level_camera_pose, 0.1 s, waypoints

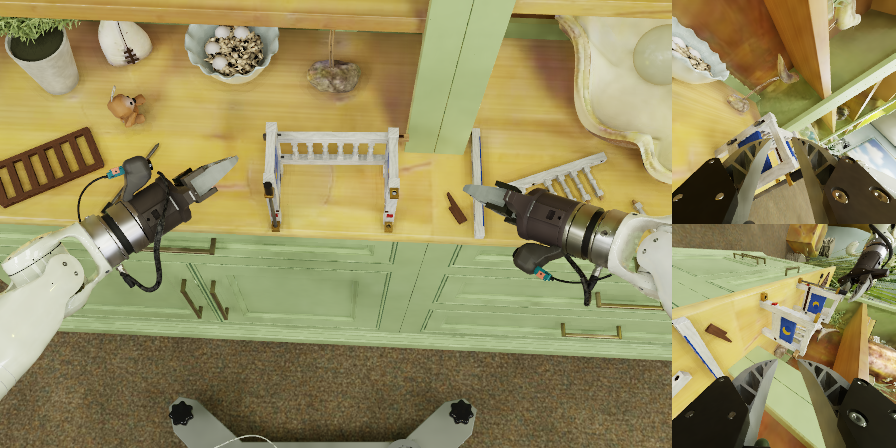R 199 908 441, -75 43 51, -54 -84 -8, 23. L -155 883 481, 76 6 64, 41 -81 -41, 23. Camera 1048, 0 92 40, 100 0 0
R550727360425543551446416492023 L461721370576506564541419459023

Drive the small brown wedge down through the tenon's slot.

R557729358435563542426435482024 L462717369578510562555442440024
